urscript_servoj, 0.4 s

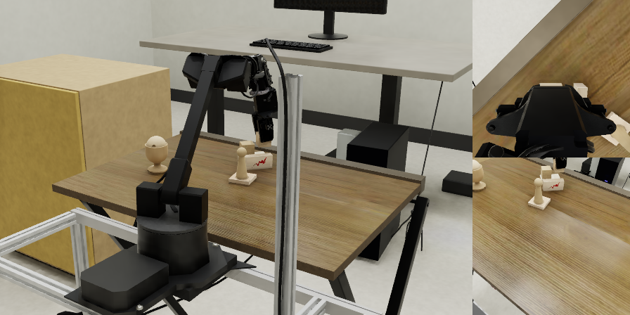R joints 17 49 -47 -11 82 62, 469 121 62, 11 -10 -99, -69 -72 0, 27. Camera -605 -507 449, 79 52 -33, 55 -84 0
servoj([0.2990, 0.8477, -0.8166, -0.1841, 1.4239, 1.0808])
rq_move(124)

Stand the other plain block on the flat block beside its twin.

servoj([0.3160, 0.8409, -0.7409, -0.1995, 1.3506, 1.1056])
rq_move(172)
